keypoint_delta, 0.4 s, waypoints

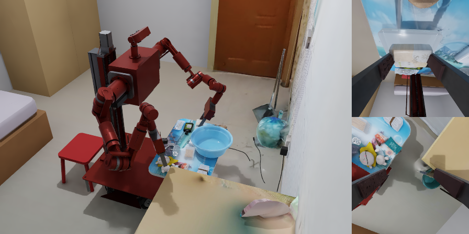R -68 1044 1161, 23 97 -3, 29 -10 -95, 94. L 168 1222 1719, -42 91 5, -11 0 -99, 58. Camera 1279, 0 56 83, 100 0 0

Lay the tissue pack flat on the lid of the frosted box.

L497512498500501517498500488
